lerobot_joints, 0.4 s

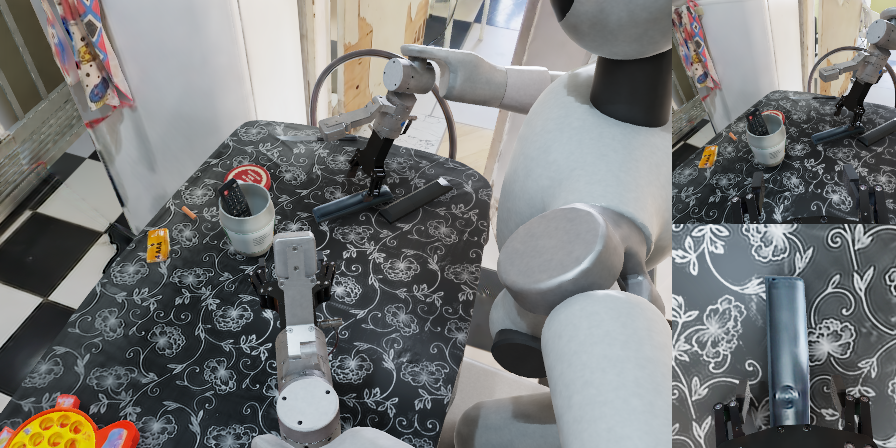R joints 11 39 -21 -106 -15 65 63, 405 -200 59, 24 29 -93, 77 -64 0, 71. L joints -49 107 81 -125 -73 -21 -33, 328 214 305, 54 -81 -22, -83 -56 1, 70. Camera 68 611 916, 29 -60 -75, -90 -43 -1
{"right_j1.pos": 11.3, "right_j2.pos": 39.4, "right_j3.pos": -20.6, "right_j4.pos": -105.7, "right_j5.pos": -15.0, "right_j6.pos": 65.2, "right_j7.pos": 63.5, "right_grip.pos": 100, "left_j1.pos": -49.0, "left_j2.pos": 107.1, "left_j3.pos": 81.3, "left_j4.pos": -124.9, "left_j5.pos": -73.5, "left_j6.pos": -21.3, "left_j7.pos": -33.4, "left_grip.pos": 99}

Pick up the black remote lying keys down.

{"right_j1.pos": 11.6, "right_j2.pos": 33.9, "right_j3.pos": -22.5, "right_j4.pos": -98.7, "right_j5.pos": -16.2, "right_j6.pos": 60.8, "right_j7.pos": 59.0, "right_grip.pos": 83, "left_j1.pos": -49.0, "left_j2.pos": 107.1, "left_j3.pos": 81.3, "left_j4.pos": -124.9, "left_j5.pos": -73.4, "left_j6.pos": -21.4, "left_j7.pos": -33.4, "left_grip.pos": 100}
